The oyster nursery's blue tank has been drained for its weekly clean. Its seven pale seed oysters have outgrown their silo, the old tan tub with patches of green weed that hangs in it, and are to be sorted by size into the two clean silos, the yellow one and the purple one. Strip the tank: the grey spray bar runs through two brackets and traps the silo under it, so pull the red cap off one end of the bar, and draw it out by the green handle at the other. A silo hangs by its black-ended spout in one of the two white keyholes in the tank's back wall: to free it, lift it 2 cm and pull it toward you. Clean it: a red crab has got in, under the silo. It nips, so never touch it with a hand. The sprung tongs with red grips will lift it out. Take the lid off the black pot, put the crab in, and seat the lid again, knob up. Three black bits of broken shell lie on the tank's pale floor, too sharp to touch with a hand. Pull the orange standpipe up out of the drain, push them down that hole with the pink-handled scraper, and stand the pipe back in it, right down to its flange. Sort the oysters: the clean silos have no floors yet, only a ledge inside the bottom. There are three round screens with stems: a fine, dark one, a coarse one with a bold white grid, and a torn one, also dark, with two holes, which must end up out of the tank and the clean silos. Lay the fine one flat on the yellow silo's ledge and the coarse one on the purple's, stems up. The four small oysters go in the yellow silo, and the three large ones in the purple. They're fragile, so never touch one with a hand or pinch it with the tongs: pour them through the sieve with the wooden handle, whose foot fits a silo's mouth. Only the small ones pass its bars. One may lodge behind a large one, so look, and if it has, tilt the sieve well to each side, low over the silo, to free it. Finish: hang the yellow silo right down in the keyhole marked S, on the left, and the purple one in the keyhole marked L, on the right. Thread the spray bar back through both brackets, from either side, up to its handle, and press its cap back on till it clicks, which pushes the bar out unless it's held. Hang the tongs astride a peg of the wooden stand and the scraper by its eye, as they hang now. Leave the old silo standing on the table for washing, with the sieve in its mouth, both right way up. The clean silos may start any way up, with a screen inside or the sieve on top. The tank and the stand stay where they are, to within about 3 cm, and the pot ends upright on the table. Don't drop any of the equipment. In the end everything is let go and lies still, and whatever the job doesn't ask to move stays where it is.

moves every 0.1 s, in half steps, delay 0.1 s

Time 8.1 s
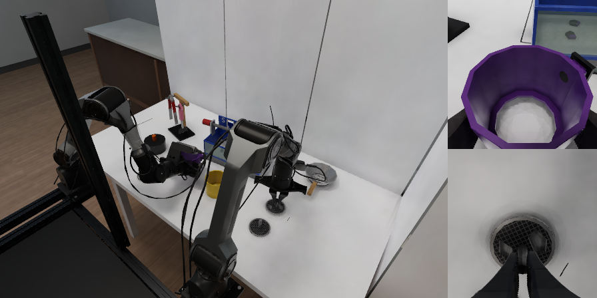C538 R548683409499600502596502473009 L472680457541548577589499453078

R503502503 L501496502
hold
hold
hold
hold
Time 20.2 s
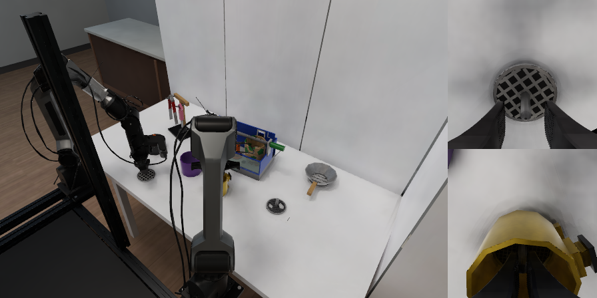C538 R497681429501600503600499501009 L429683449503600500530500405035

R504504492
R505504491
R504504492
R501504492
R501504492
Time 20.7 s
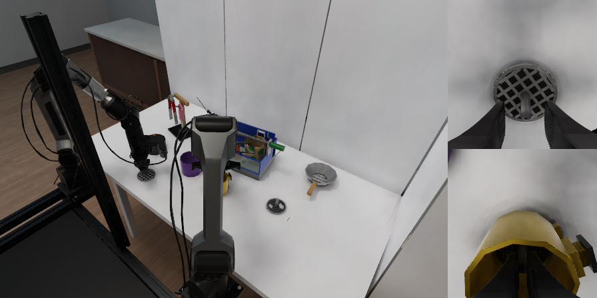C538 R498681429500600503600500500009 L429683449503600500530500405035

R501502494
R501502494
R501502494
R501502494
R501502494
R499502496
R500502497
R500502497
R500502497500500500515 L500500500500502500465
R500502497500500500515 L500500500500502500465
R500500500500500500512 L500500500500502500479
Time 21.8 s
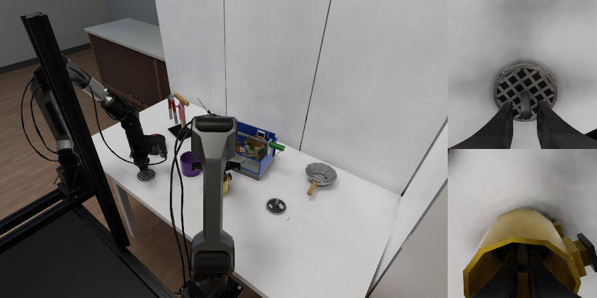C538 R498682428500600502600500500016 L429683449503600500531500405015

R501496507 L500500500500500500492
R499494508 L500500500500500500492
R499494508 L500500500500500500492
R499494508
R498464507 L507468499500502497492
R497436505 L513434500
R508420501504502499500 L549398506502504490492
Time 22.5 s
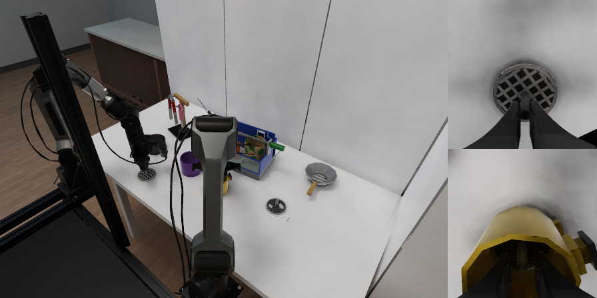C538 R498680428500600502600500500022 L430681449504600501531499405009

R523418497504504499500 L576378510504504489492
R568446491512514495500 L614402515506506482492
R609472488518522493500 L637432519506508476492
R639490483522528492500 L646468520506508476492
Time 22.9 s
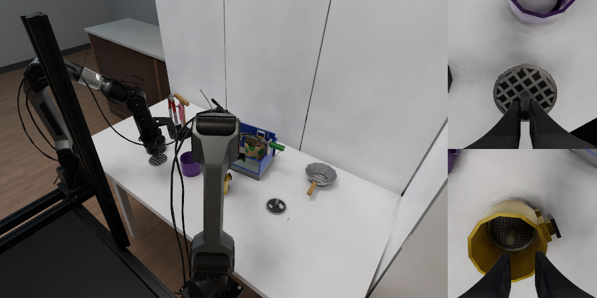C538 R506669428501600507600499493022 L448664453515599504529499404009

R655500483526528491500 L647488521506508476492
R658502484528528490500 L623492517508506478492
R658502484529528489500 L598492512506506482492
R655500486529530489500 L556492505504504489492
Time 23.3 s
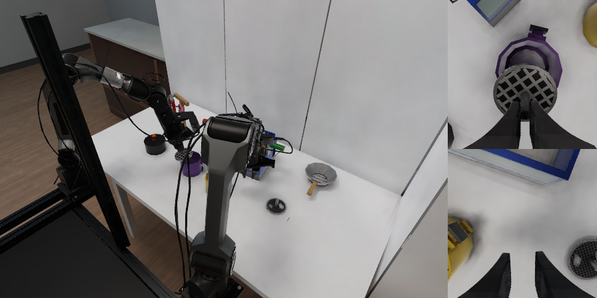C538 R532670425508598519597496475022 L468663456525597506527499404009

R655500486529530489500 L527494501503504495492
R655500486529530489500 L512494498
R655504486528530490500 L507494499
R648506487526528491500 L507494499
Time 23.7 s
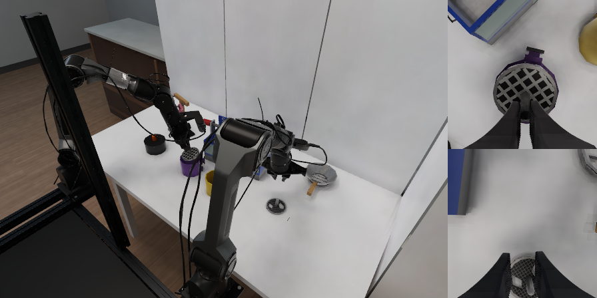C538 R557670421518593531591497458022 L471663456526596506526499404009

R644502492528528490500 L507494499
R615498498524522491500 L506494498
R588496500519516492500 L504496499
R549496503511508494500 L501496502
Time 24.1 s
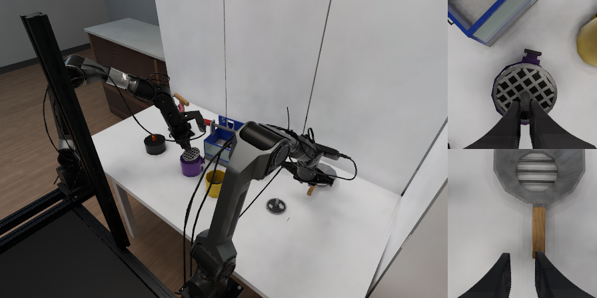C538 R575672420525589539584500446022 L471663456527596506526499403009

R524496504506504495500
R509496505
R507496505
R505496503
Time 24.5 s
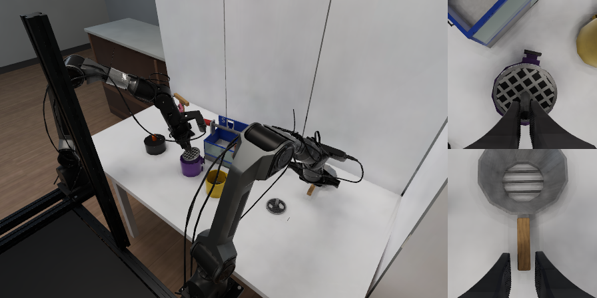C538 R579671420527587541583500444022 L472663456527596506525499403009

R505498503
R504498505
R503498503
hold
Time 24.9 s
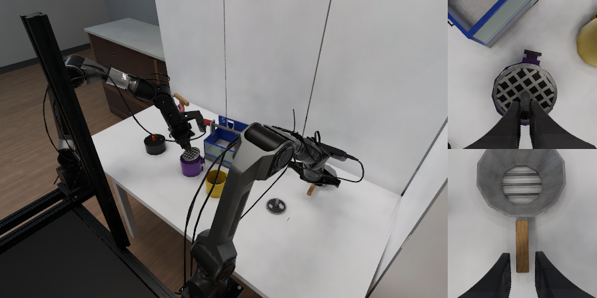C538 R580671420528587541583500444022 L472663456527596506525499403009

hold
hold
R501520507500498500518 L500508500
R501538514498498501518 L500516500
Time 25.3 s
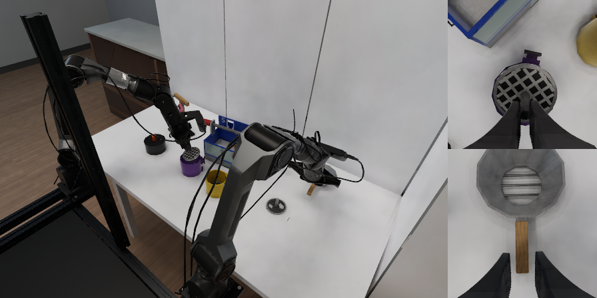C538 R580672420528587541583500444030 L472663456528596506525499403009

R505554519498498501509 L498524501
R509558521 L493532501501500502492
R511548522 L485534497
R511538522 L478532495
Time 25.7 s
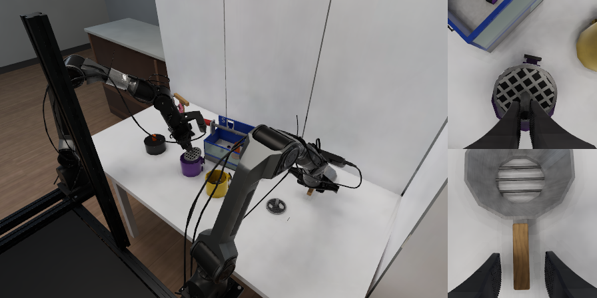C538 R581680422527587540583500444039 L472664456530595507525500403009

R507520518 L482536497
R502506512 L486540499498496507492
R499498508 L496544501494496518492
R498496507 L500548503490496532492
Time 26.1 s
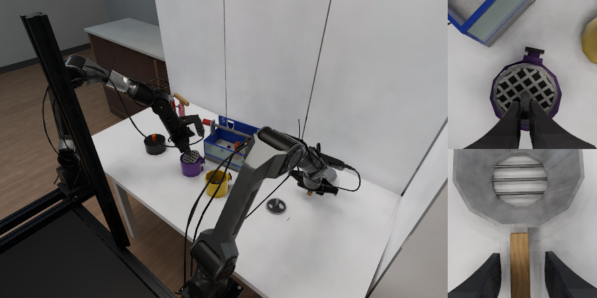C538 R582684424527587540583500444039 L471668456529596507524500403009

R497496505 L501550502488496541492
R497498505 L499548498489498546492
R498498504 L493552495490498535492
L488554495492498525492
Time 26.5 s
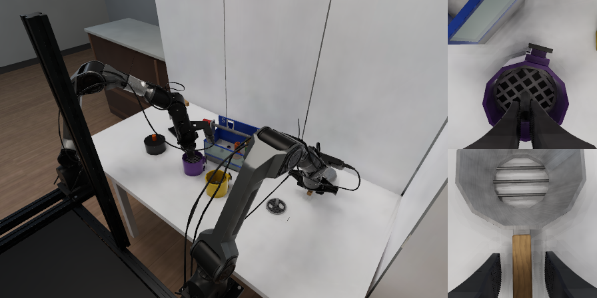C538 R582684424527587541583500444039 L474674457512599504524501403009

L485550494494498515492
L486544493495498509492
L489530493495496507492
L491522495497496505492
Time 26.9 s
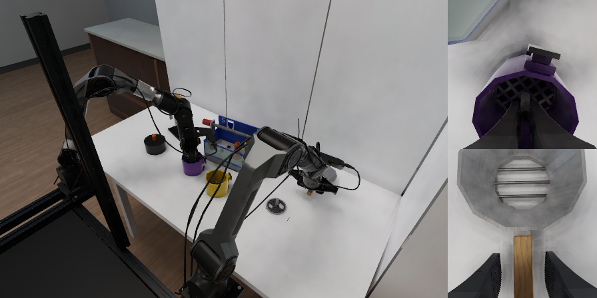C538 R582684425527587541583500444039 L473680457505600503524501403009

L488516495497496505492
L488514495497498505492
L488514495497498505492
L488514495497498505492
L489514496497496505492
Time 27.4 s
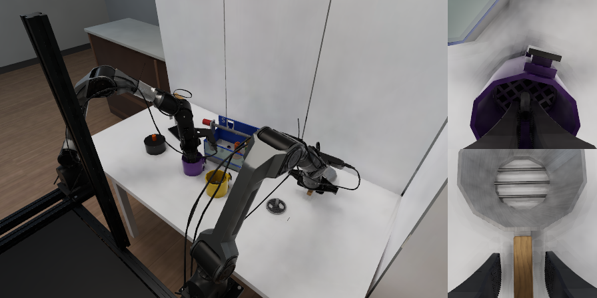C538 R582684425527587541583500444039 L473681457505600503524501403009

L492510496
L493506498
L496502498
hold
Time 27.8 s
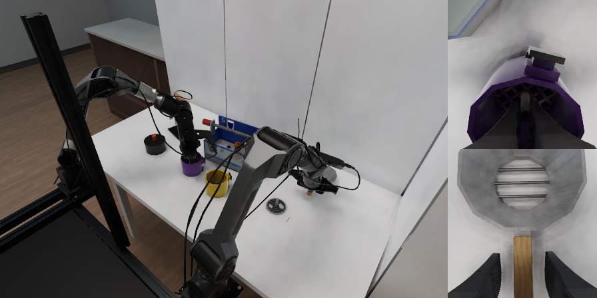C538 R582684425527587541583500444039 L472682457504600502525501403009

hold
hold
R499500498500500500460 L497500500498500501517
R500500500500500500460 L499500498500500500517
R500500500500500500475 L500500500500500500513
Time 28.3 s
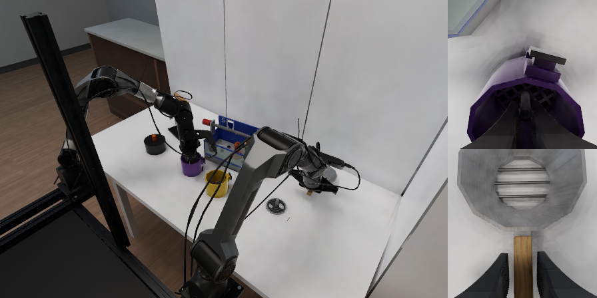C538 R582684425527587541583500444020 L472682457504600501526500403017

R500500500500500500486
R499500498500500500486
R500500500500500500486
hold
R492468496 L500470500
R486436493 L500440497500502500500
R454398476500496500490 L506408513502512496500
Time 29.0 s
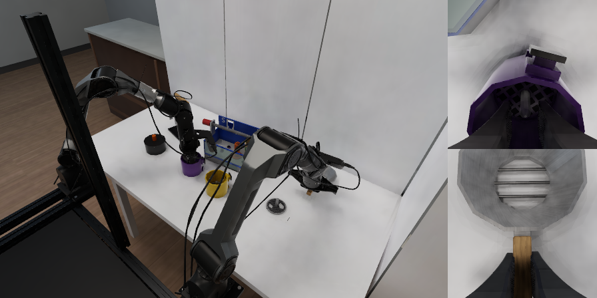C538 R582683424527587541583500445015 L472681456503600501526500403024

R427374462500494500490 L513388531505520491500
R405368451498490501490 L524386563510542484500
R395370449497490503490 L530390589515560480500
R384384448496488501490 L534392607518572478500
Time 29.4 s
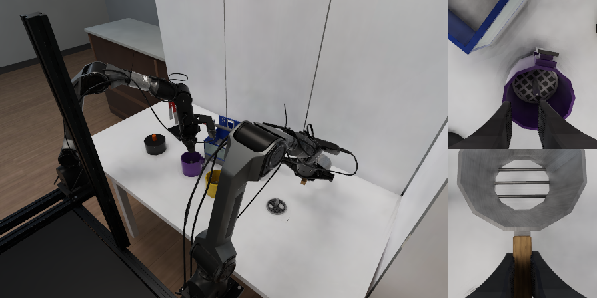C538 R571663419525588542586500449015 L474666463508600503513502401024

R375394450494488502490 L536394610519578476500
R358424457493484504490 L537410607519578476500
R346448461493482504490 L537426604519576476500
R338484473491478505490 L529458582516564482500
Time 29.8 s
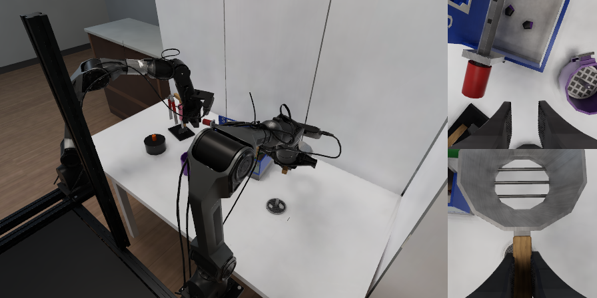C538 R546645412519589541591499459015 L481649483524597506469514406024

R336508480491478505490 L525482562513550487500
R338530489493476504490 L517494533508530494500
R342542493493478504490 L512496511505516496500
R349546500494478502490 L508494501500508497500
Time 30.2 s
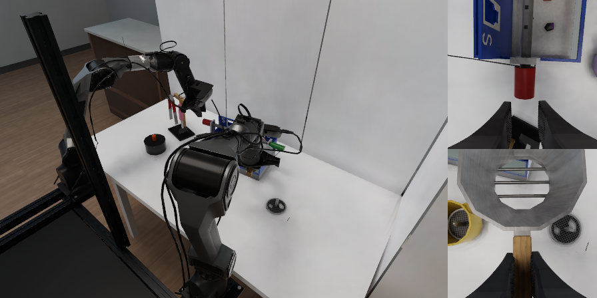C538 R521648410511592538596500473015 L483648491530595505452520415024

R356542505496480501490 L506492501
R389530506500484500490 L506492501
R417524506500490500490 L504494499
R458516506 L503496500
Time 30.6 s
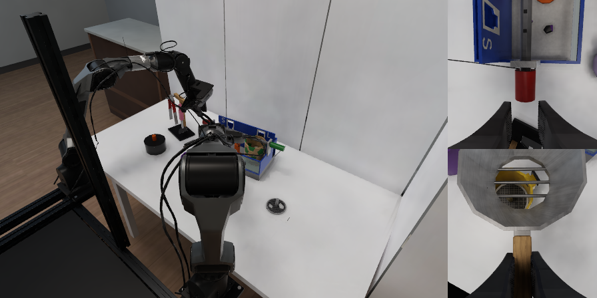C538 R499654409506593535599500485015 L484647491531595504450520415024

R484510506
R498506504
R501504504
R501504502
